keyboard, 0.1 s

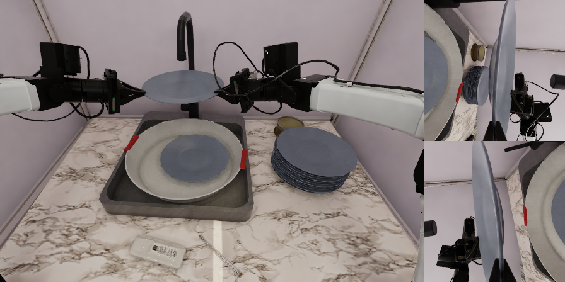R 23 275 545, -82 30 48, 26 95 -15, 3. L -191 276 536, 84 27 47, 22 -96 15, 3. Camera 563, 1 64 77, 100 -2 0

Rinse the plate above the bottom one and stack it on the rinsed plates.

R> x3 L> x3
